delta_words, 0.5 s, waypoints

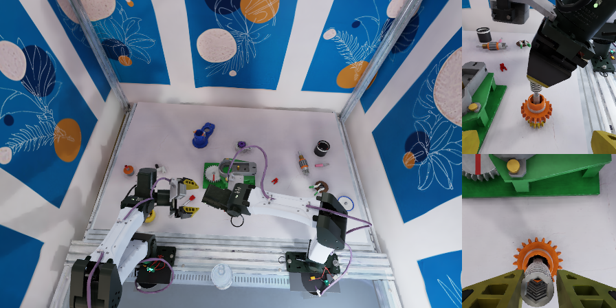R 32 855 354, 2 86 50, 100 0 -4, 21. L -108 815 340, 97 23 10, 10 1 -99, 77. Camera 991, 2 84 55, 100 -3 0

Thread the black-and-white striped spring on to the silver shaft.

R left 1 down 10 tipaway 0 close 12 L right 0 tipaway 0 open 1
